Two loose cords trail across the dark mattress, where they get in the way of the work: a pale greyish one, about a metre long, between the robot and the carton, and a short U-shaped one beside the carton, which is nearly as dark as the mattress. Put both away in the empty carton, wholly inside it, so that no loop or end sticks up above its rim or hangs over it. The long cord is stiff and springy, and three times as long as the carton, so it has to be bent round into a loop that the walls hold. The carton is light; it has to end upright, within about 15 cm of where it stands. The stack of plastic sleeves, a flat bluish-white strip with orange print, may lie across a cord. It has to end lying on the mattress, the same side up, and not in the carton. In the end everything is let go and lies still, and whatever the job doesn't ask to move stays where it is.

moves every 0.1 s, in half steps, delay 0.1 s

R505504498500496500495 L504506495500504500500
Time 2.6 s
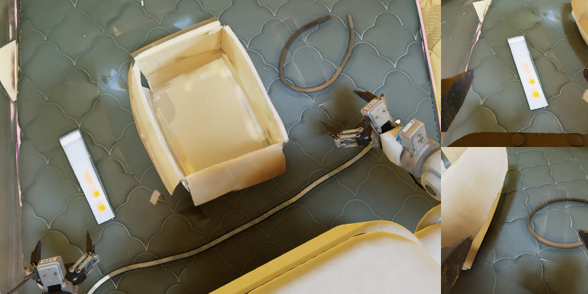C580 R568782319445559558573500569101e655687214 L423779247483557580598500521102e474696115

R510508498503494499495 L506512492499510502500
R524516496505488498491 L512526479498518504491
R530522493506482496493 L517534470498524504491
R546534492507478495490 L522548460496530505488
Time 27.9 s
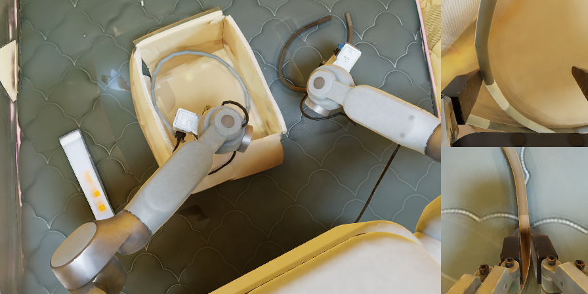C580 R582832356524588541584502447009e624720275 L491824310483597519532487594084e450725228

R480430508498496513490 L513426511516514490500
R477424511502496514490e536476491 L515418514520512492500
R480424510502496514490e535478488 L514416516521510493500
R479428507499498515490 L514418513521508493500
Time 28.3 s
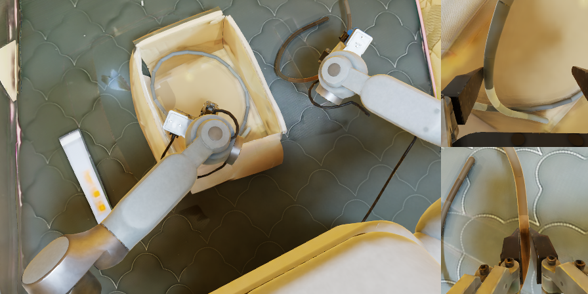C580 R578818358514590541585510449009e631714275 L492810312491595531539475589084e440723223

R479424512500498513490 L514416513521506493500
R475424510502496514490 L514416511521506493500
R472426507502496514490 L514418511521508493500
R469428505504496515490 L513418511521508494500
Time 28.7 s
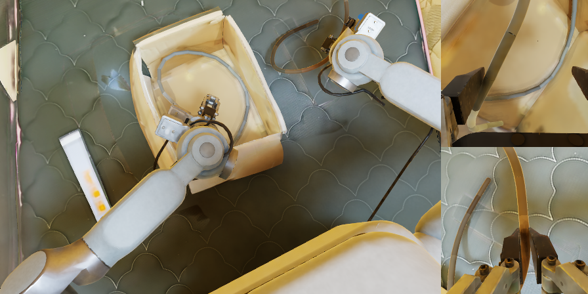C580 R573803360504591541585518450009e637709275 L494794315496589545541460582084e433720217

R464428505504496515490 L511418510521508494500
R463428502504496515490 L508418506519506494500e480494468
R463426502505496513490e513490491 L499422502516506494500e480494464
R465428503505498513490e512494490 L479426488505506494500
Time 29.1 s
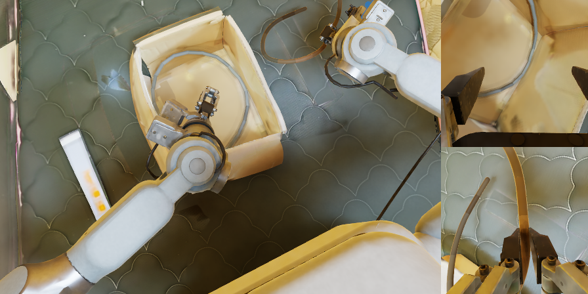C580 R566788361494590543583528453009e641704275 L494778318501582557543448573084e427717212

R462428501504498515490 L458426482498504495500
R465428503504498515490 L436420480495502497500
R464428505504498515490 L428420474489502499500
R464428505504496515490 L419420474487502498500
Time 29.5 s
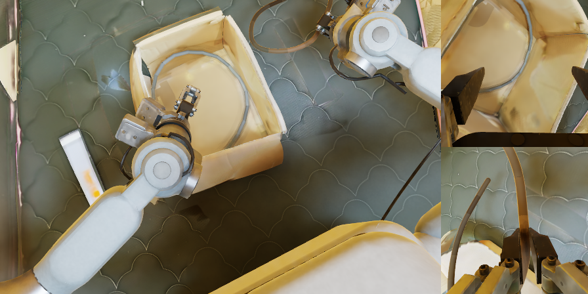C580 R559774361483588545580538454009e643701274 L484764313505584554544449574084e419710206

R466426506506496514490 L419418478489502499500
R469430505506498514490 L419424478489502499500
R468436502505498513490 L428428478489502499500
R476452504502498510490e496506498 L445446484493500501500
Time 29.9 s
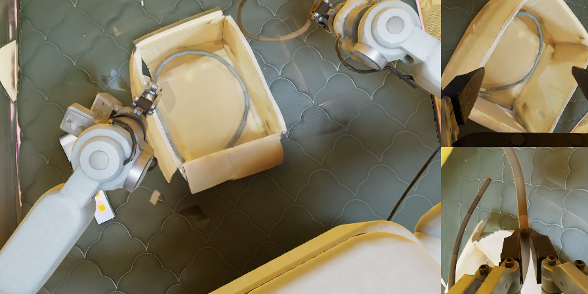C580 R552759362474584547577548457009e645699274 L468749307507589546545456578084e410699201

R485466504501498507490e496508498 L464462491496500500500
R490482502 L487486491e483468494
R497494501 L495496497e487474498
L503504495
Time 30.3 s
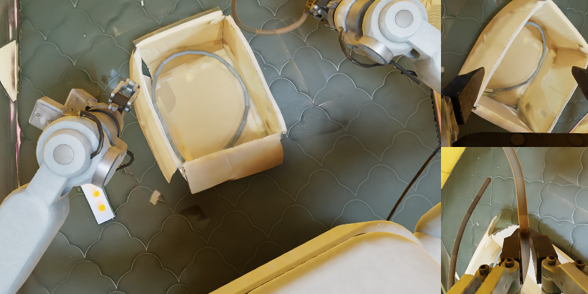C580 R549754363470583547575551458009e645699274 L461742306507590544545458579084e407693199

L504504495
L504504497
L504502497
hold
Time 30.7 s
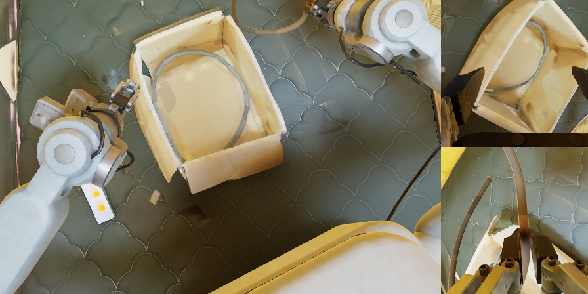C580 R549753363470583547575551458009e645699274 L461742306507590543545458579084e406692200

hold
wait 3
R492496489
R485490477502498501490
R473482460502494501490
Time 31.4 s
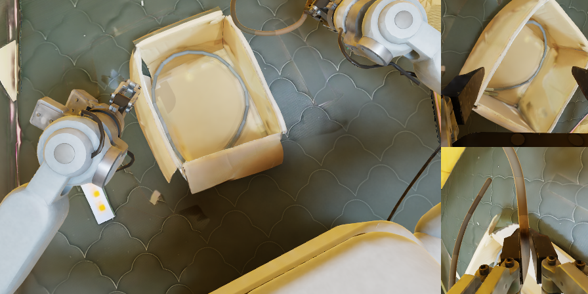C580 R548753361469583547575551458009e645700274 L461742306507590543545459579084e406692200

R467478448500492500490
R465476445499490502490
R461478443499490502490
R465478443500492500490
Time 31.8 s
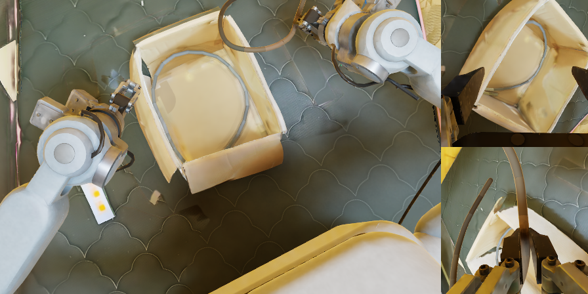C580 R541749351466582545576552462009e645700274 L461742306507590543545459579084e406692200

R461478443502492501490
R457486443500490500490
R455496442498490499490e489502517
R454508449498490499490e485504522
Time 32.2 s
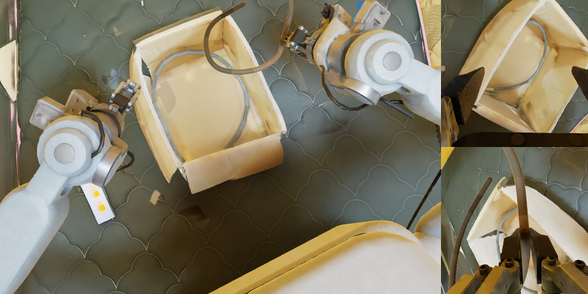C580 R534746340463583543578552466009e643702274 L461742306507590543545459579084e406692200

R457520450500488496490
R458532455498490495490
R455540456496490494490
R458546464495490493490e464522524
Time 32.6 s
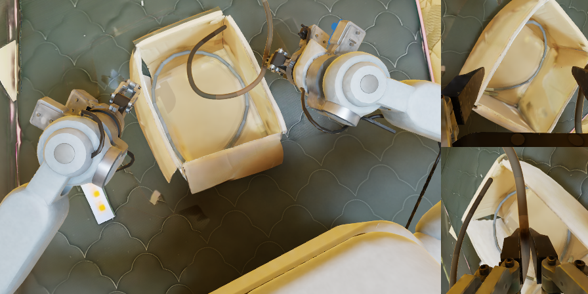C580 R525751331463584540582550472009e638705277 L461742306507590543545459579084e406692200

R463550466495490491490e467516526
R469552476498492490490
R469558476495492491490
R476564481495492488490
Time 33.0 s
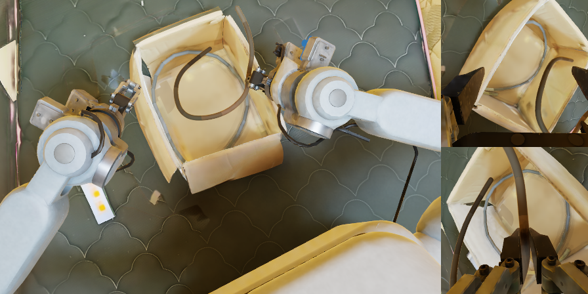C580 R518760325465587535586544476009e631711281 L461742306507590543545459579084e406692200

R481568489495494488490
R485568495496494489490e472508520
R491570500497494488490e475504523
R494570504497494488490
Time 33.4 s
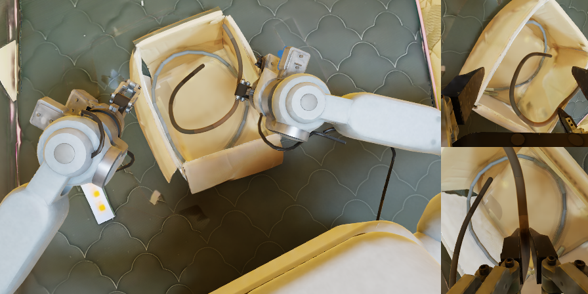C580 R514774322470590530590537479009e624715283 L461742306507590543545459579084e406692200

R490570502496496489490
R492570503495496487490
R492570503495494487490
R493570505497494488490
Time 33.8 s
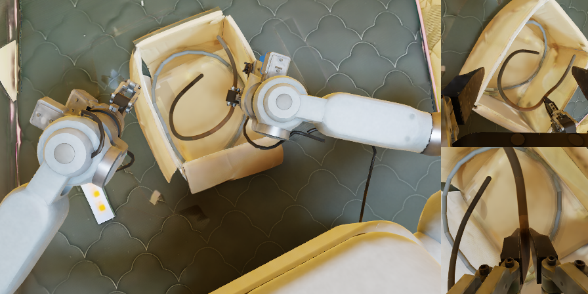C580 R511788322476593526594529481009e618718284 L461742306507590543545459579084e406692200

R494570504497496488490
R493570501495496487490e463508516
R494570504496494489490e463506517
R495570506497494488490
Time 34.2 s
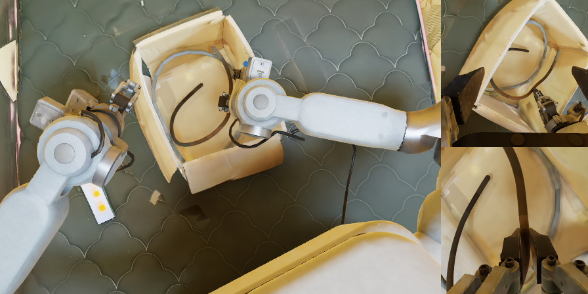C580 R509802322483596523596521484009e610722286 L461742306507590543545459579084e406692200

R496570505497496488490
R491568505498496490490
R495564506498496490490
R498542504499498493490
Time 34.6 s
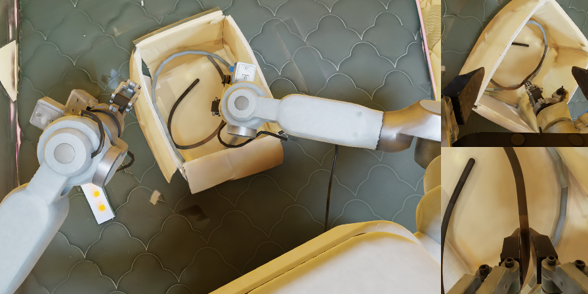C580 R507815323488597520598514487009e602724286 L461742306507590543545459579084e406692200

R497534505500498496490
R497534505
R498532504499498497490
R500526504
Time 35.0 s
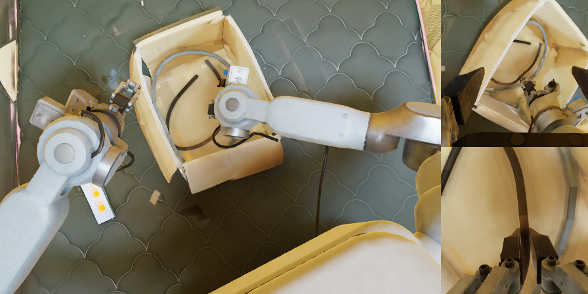C580 R506823323490598519599512488009e598726286 L461742306507590543545459579084e406692200

R497520505502498496490
R498516504
R497514501
R498514504
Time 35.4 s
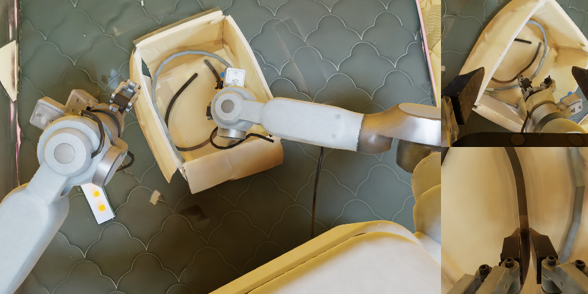C580 R505826323491598519599511489009e595727286 L461742306507590543545459579084e406692200

R498514504
R498514504
R499508502
hold
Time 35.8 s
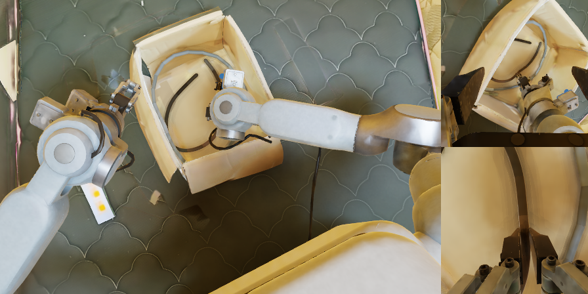C580 R505829323492598519599511489009e594727286 L461742306507590543545459579084e406692200

hold
hold
R501500503500498500536
R501498503500498500536
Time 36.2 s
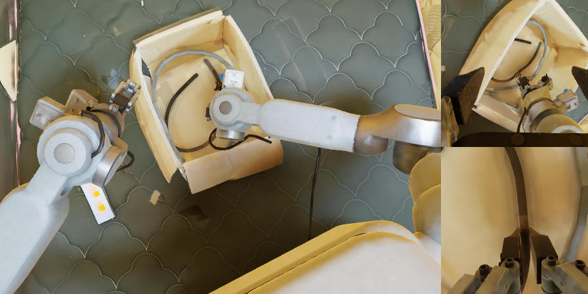C580 R505829323492598519599511490012e594727286 L461742306507590543545459579084e406692200

R501494503500500500529
R504490502500500500511
R502468501503502504500
R501450503504502506500
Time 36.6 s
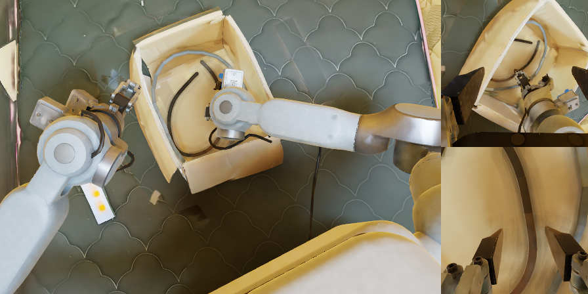C580 R505827323491598520599511490044e595727286 L461742306507590543545459579084e406692200

R500422500504502511500
R500404500506504514500
R499392502507504517500
R496390498506504519500
